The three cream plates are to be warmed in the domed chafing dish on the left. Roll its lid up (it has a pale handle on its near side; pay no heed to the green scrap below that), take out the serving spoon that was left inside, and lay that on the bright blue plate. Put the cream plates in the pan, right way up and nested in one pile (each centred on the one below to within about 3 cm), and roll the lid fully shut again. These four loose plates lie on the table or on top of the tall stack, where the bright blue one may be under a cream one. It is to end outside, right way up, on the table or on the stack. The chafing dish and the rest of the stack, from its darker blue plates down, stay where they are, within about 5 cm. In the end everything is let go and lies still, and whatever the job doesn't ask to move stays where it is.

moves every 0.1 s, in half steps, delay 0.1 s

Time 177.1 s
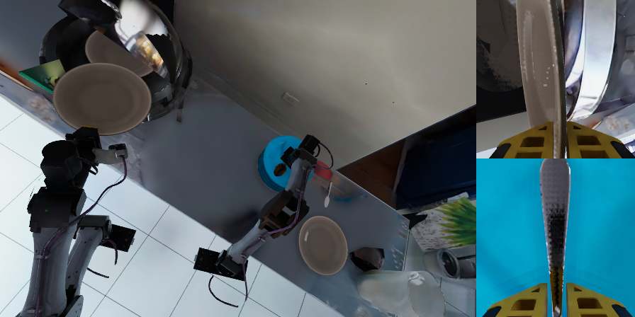C562 R626726349528590534572503431008 L442668334501535594500594465004

R494508494 L477490580505492502497
R494508494 L488490580507496502497
R494508494 L498490585507500502497
R494508494 L501488601507504502497
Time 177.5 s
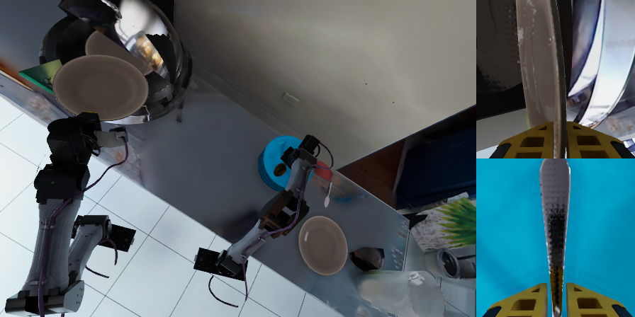C562 R626726349528590534572503431008 L439670347497538592501592462004

R494508494 L501488584507504502497
R494508494 L501496584504504501497
R494508494 L506494585505506502497
R494508494 L510492602507508502497
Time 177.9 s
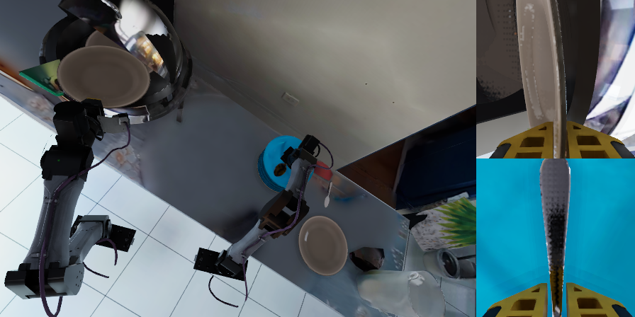C562 R626726349528590534572503431008 L439670357497540592501592460004

R494508494 L510496585505508502497
R494508494 L510502583503508501497
R494508494 L511502587503510501497
R494508494 L514500603504512501497
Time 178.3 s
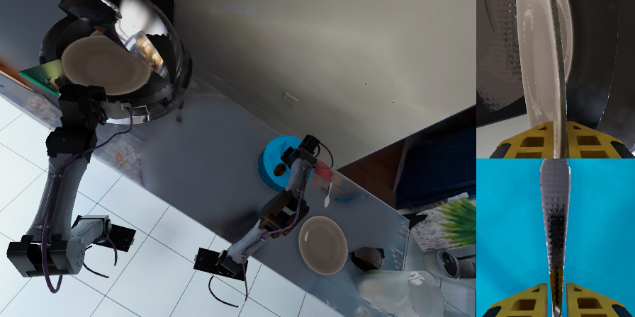C562 R626726349528590534572503431008 L438670369497540592501592460004

R494508494 L514506584503512501497
R494508494 L516512583503512501497
R494508494 L515510588501512502497
R494508494 L517508604503512501497
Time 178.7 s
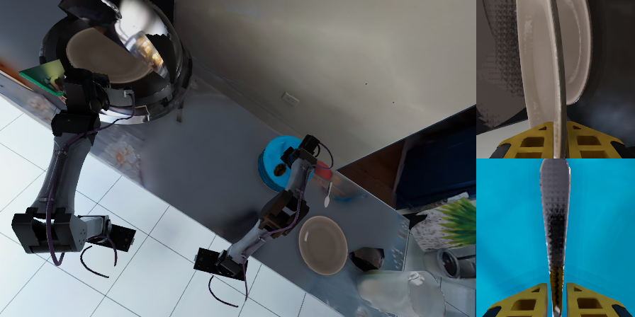C562 R626726349528590534572503431008 L439671380499541591500591459004

R494508494 L516512583503512501497
R494508494 L517534574498512501497
R494508494 L518546566496512501497
R494508496 L518548570496512501497
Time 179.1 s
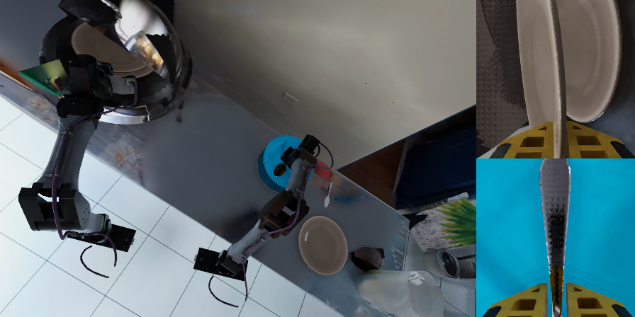C562 R626726349528590534572503431008 L439672392501541591500591459004

R494508496 L518546557496512501497
R494508494 L516546541496510501497
R494508494 L516542528498510501497
R494508494 L517540524500510500497
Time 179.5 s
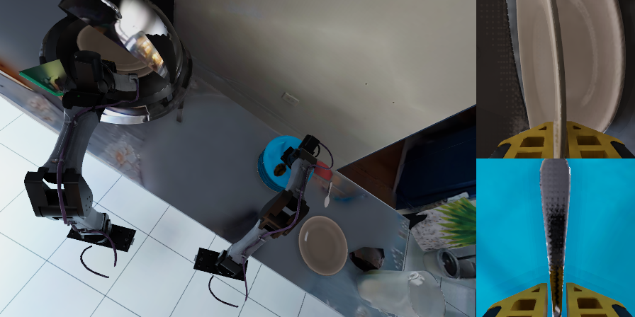C562 R626726349528590534572503431008 L439677397501544590499590456004

R494508494 L516546522498510501497
R494508494 L515556520496508501497
R494508494 L515568518492508501497
R494508496 L515576518490508501497
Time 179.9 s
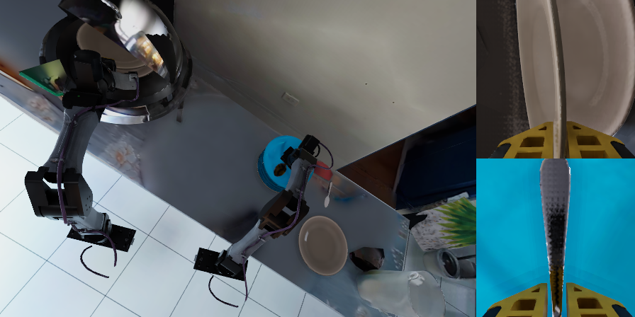C562 R626726349528590534572503431008 L439676398502541591499591459004

R494508494 L514580516488508502497
R494508494 L514578516488508502497
R494508494 L515572514490508501497
R494508494 L515564514492508501497
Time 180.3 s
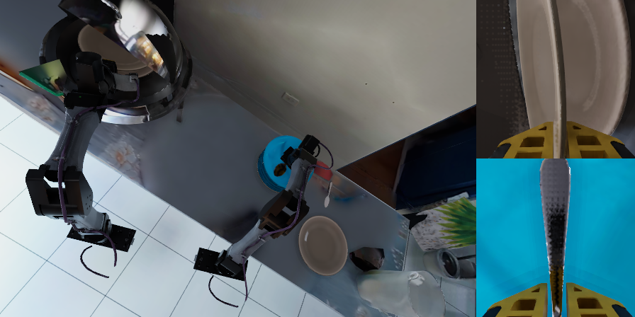C562 R626726349528590534572503431008 L439678398502542591499591458004

R494508494 L515562514492508501497
R494508494 L515558514492508501497
R494508494 L515558514492508501497
R494508494 L515560512490508501497
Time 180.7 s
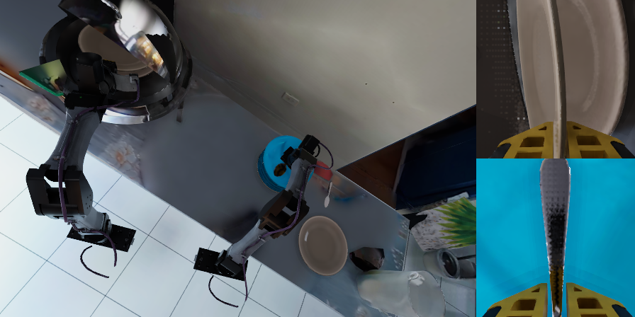C562 R626726349528590534572503431008 L440679399502541591499591459004

R494508494 L514554510490508501497
R494508496 L512538504494506500497
R494508494 L509516501
R494508494 L508516497496504499497
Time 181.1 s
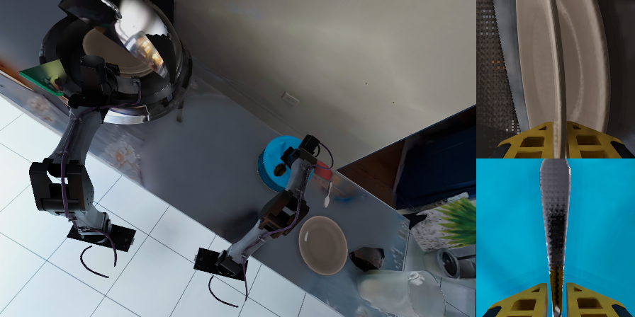C562 R626726349528590534572503431008 L440684400503543590498590457004

R494508494 L507514496494502500497
R494508496 L505514496494502500497
R494508494 L505514496494502500497
R494508494 L502514495493500498497
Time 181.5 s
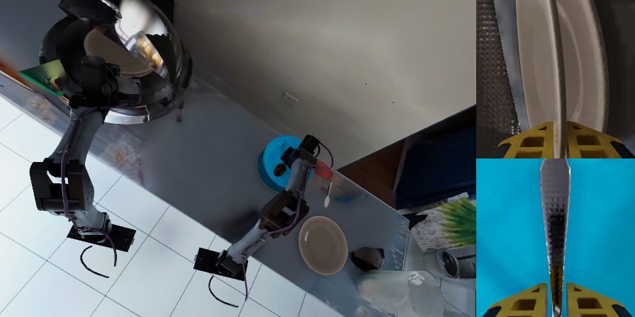C562 R626726349528590534572503431008 L441684401504542590497591458004

R494508494 L501514496494500500497
R494508494 L501514496494500500497
R494508494 L501512496494500500497
R494508494 L501512496494500500497
R494508494 L501512496
R494508494 L501512496
R494508494 L501512496
R494508496 L501510496
R494508494 L499510496
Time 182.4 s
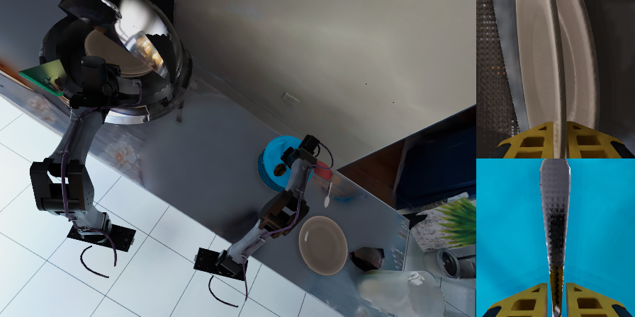C562 R626726349528590534572503431008 L441685401505543590497590457004

R494508494 L499510496
R494508494 L499508496
R494504494497500503532 L499508496496500499515
R494500494497500503532 L499508496496500499515
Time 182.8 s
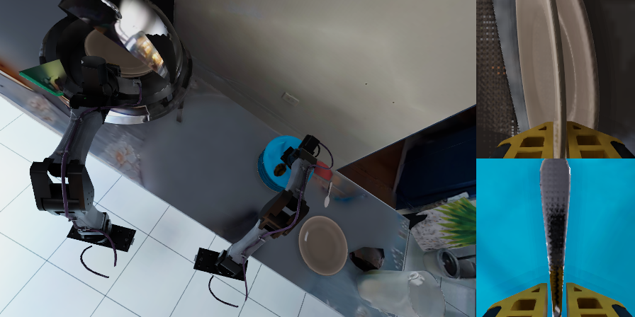C562 R626726349528590534572503431012 L441685400505544590497590456005

R492470490497500503524 L497504497489500499512
R491438486 L495494498485498501500
R492434488 L494500496484498501500
R494416477504504499500 L494500494484498501500
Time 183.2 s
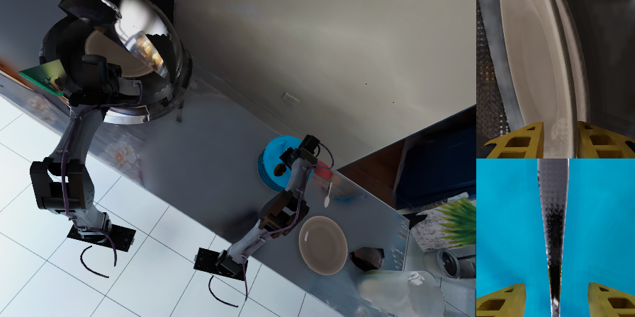C562 R626723348527591532572503431039 L442686399506551586496586449018

R492410458506510500500 L493498492482498502500
R492412452507510502500 L494498494484498501500
R496414432513520502500 L493486486484496501500
R496434415518528504500 L492476475484496501500
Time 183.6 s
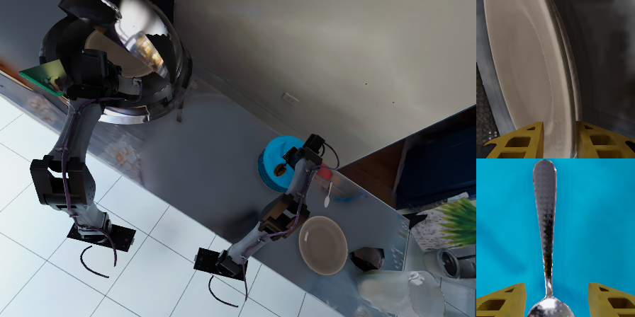C562 R626718345528591532571504429039 L442687398506559581496581441018

R497454417518530504500 L490470476486496503500
R505454428524532502500 L489444468496496501500
R511448441529532498500 L488428460
R511448441531532498500 L488416451507496502500
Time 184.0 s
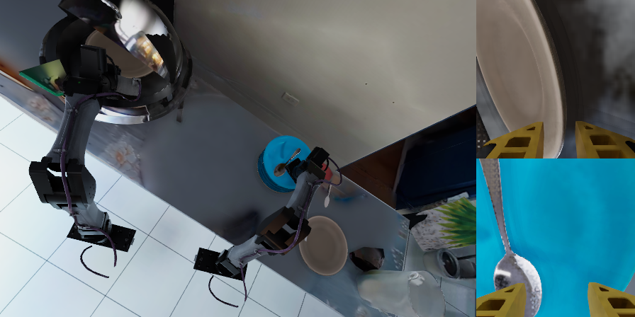C562 R625717329528591531558510419039 L442687392506569572496572431018

R513446439530532496500 L493400437518498502500
R513446440532532495500 L500392420524500502500
R511448441530532496500 L505394411528502501500
R510450463526524495500 L505422435523502500500
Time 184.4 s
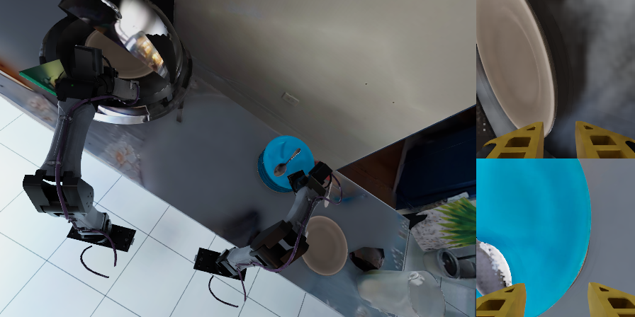C562 R626716318531589533546517413039 L443679384506568573495573432018

R511452464526522495500 L511448441521504499500
R509456459526524495500 L517466439521506499500
R507462440527528497500 L525470424523508499500
R508456457524524496500 L519450445527506499500
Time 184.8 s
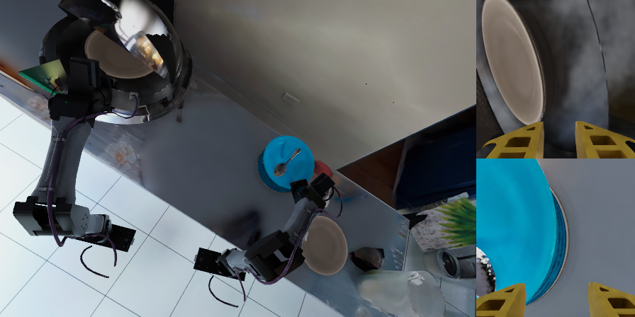C562 R627716307534587536533524409039 L446678370510568573493573433018

R510454461523522494500 L518434447533506497500
R509458459524524496500 L519440445533506497500
R506466445525528498500 L525454430531506498500
R507464458522522497500 L518450449531504498500
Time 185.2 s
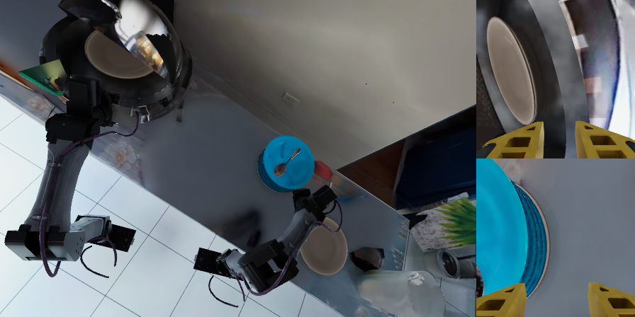C562 R628715299538585537521531407039 L451675358514564576490577437018

R508462463523522494500 L519446451532506495500
R508466461523522494500 L518454449530506496500
R508470449526528495500 L528462435530510494500
R508466461521522495500 L522456452530506494500
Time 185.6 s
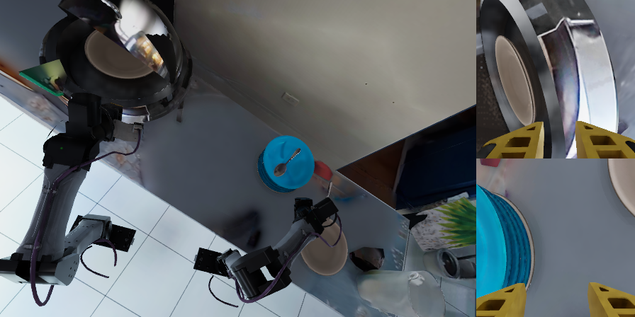C562 R629715292540583538511537408039 L455674349518560578487580441018

R508466468521522495500 L524458452529508492500
R510468467523522494500 L529468448526510491500
R507476453524526496500 L537478436526514491500
R507472466521522493500 L526468453526510489500
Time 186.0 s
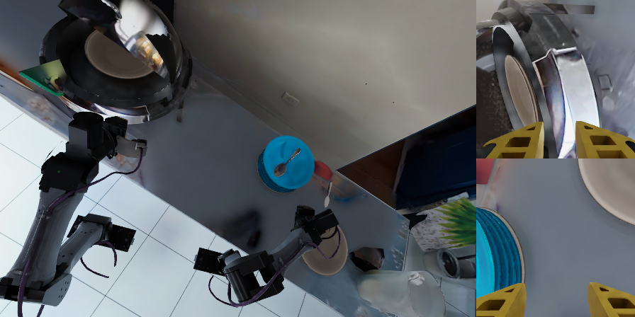C562 R629716284543582538498543410039 L460673339526555579483583447018

R509470470521520493500 L525470455526510489500
R510474469523522492500 L531480455523514488500
R509478459523526494500 L544492443521520487500
R509476470519522493500 L527478461523512486500
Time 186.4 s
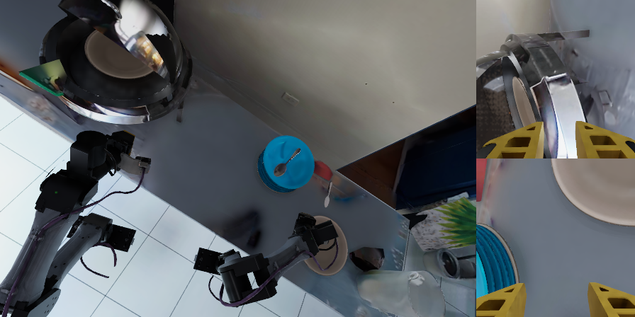C562 R630718277547580538487549414039 L467675329537552577478586453018

R510476473521522493500 L530476464522512484500
R510480469523524492500 L536484462522516484500
R510484461523528494500 L544490462520520485500
R512488460523530494500 L542486462523520481500
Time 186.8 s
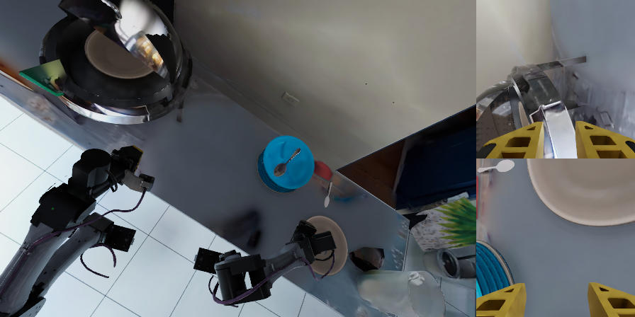C562 R630720270550579537474554420039 L474678319550549572473587460018

R513488464525532493500 L543480466524520479500
R513488470523528492500 L539480472524516479500
R513490470525530492500 L543478470526518476500
R516492471525530492500 L545476470525518474500
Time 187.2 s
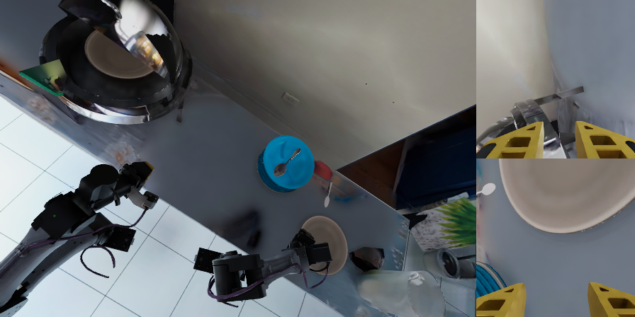C562 R630724262553578534460559429039 L483683310564547562467589467018

R516492473522528490500 L540474476523514475500
R517498471525532492500 L524462496521504476500
R519504468526538491500 L505452515519492475500
R517494477522530490500 L498448524517486475500
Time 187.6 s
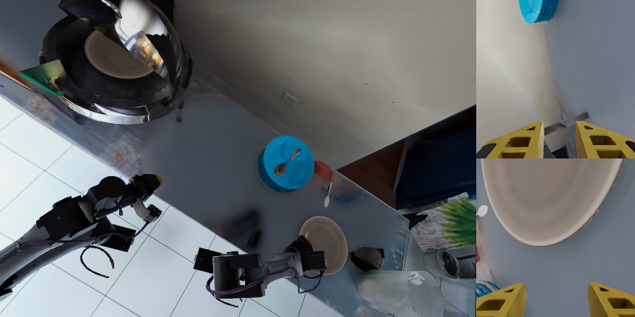C562 R630730257557576532448563442039 L490686302573544552464590475018

R520494478520530491500 L495450523517486477500
R524490479519528489500 L495454523516486478500
R521498474520528491500 L493454523516486478500
R517496481514520493500 L496458518514488480500
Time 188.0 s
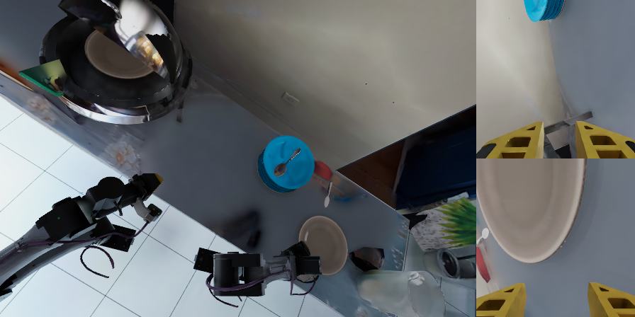C562 R631734252562573529439567458039 L489685303574540554468592476018

R519494487513518494500 L500464517511490483500
R518492490513516494500 L502472512509494489500
R514496487513516494500 L504482507506498492500
R512498485511516494500 L503490501
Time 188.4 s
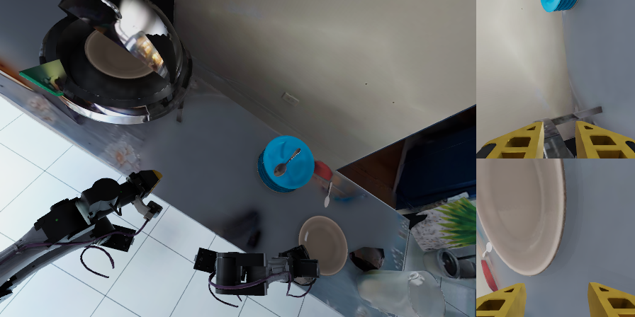C562 R631736250563572527436569465039 L489681305573534559474594479018

R513496489511514494500 L502496499
R516494490511512494500
R515494488509512495500
R514490493506510494500
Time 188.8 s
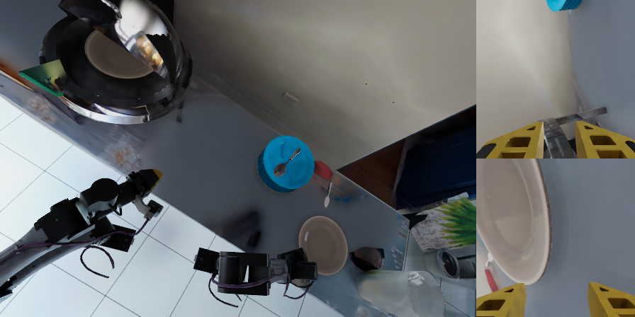C562 R631738247564572525433569473039 L489680306574531560476595480018

R512486498506506494500
R512484498504504492500
R510484499502504493500
R510486499502502495500
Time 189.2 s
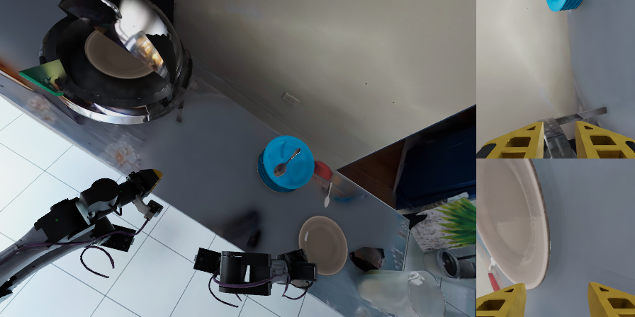C562 R632738247565572525433570475039 L489680306574531560476595480018

R510486499502502495500
R510486499502502495500
R509486501
R507488502
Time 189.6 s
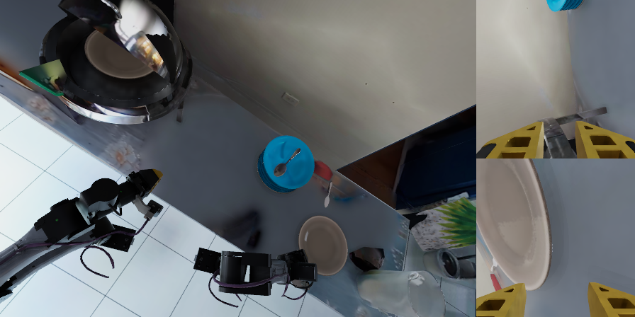C562 R632738247566571525433570476039 L489680306574531560476595480018

R506490500
R504490501
R504490501
R504492501
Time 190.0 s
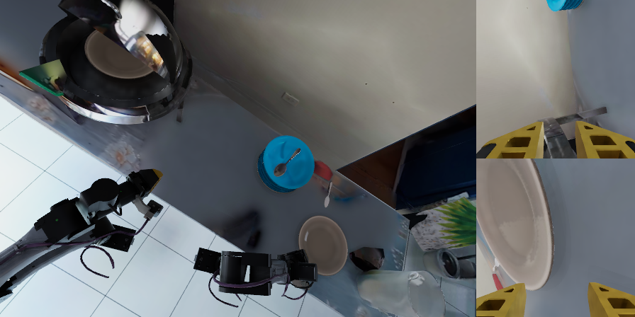C562 R632738247566571525433571477039 L489680306574531560476595480018

R504492501
R504492501
R504492501
R504492501
R504494499
R504496499
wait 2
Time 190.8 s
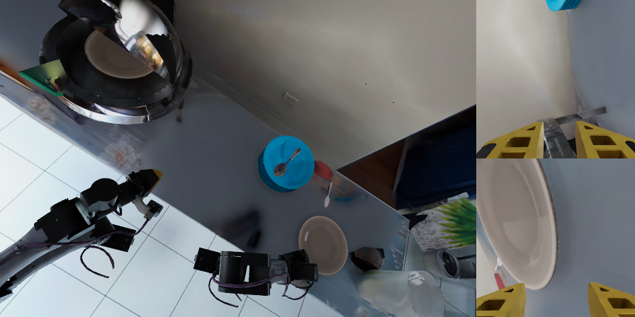C562 R633737247567570525434572477039 L489680306574532560476595480018

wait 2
R512514498
R527526497
R539540495
R542546494
